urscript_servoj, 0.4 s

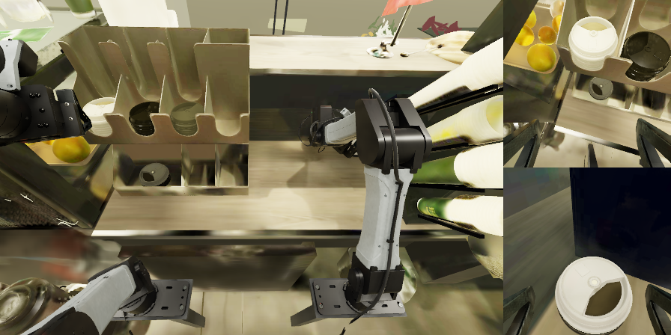R joints 2 128 76 7 61 38, 498 -376 59, 38 -86 -34, -91 -42 5, 98. L joints 30 57 91 -81 10 11, 197 331 347, 67 19 -72, 27 -96 0, 85. Camera -79 13 568, 65 -2 -76, -1 -100 2
servoj([0.0393, 2.2304, 1.3340, 0.1175, 1.0651, 0.6603]) # right
rq_move(0) # right
servoj([0.5211, 1.0025, 1.5941, -1.4107, 0.1727, 0.1855]) # left
rq_move(33) # left

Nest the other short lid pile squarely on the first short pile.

servoj([0.0230, 2.2490, 1.3285, 0.1722, 1.0577, 0.6307]) # right
rq_move(1) # right
rq_move(30) # left
